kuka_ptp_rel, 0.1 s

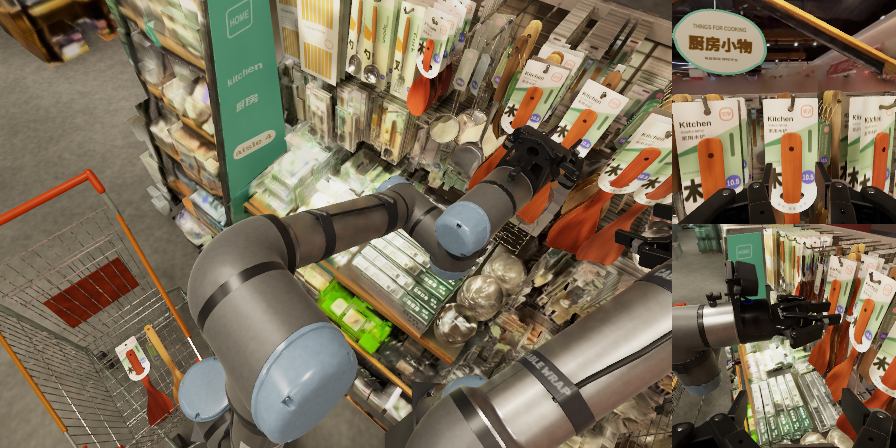R joints -147 -61 -100 -112 148 -94, 219 -415 1416, 69 49 -53, 57 -82 -1, 88. L joints -137 -107 -100 26 93 1, 416 -375 1390, 71 -70 -1, -70 -71 -1, 43. Camera -125 8 1884, 55 3 -84, 7 -100 1

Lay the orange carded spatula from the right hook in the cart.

L: PTP_REL {A1 0.06, A2 -1.89, A3 2.54, A4 -0.45, A5 -0.06, A6 -0.07}
L: GRIP(43.8)
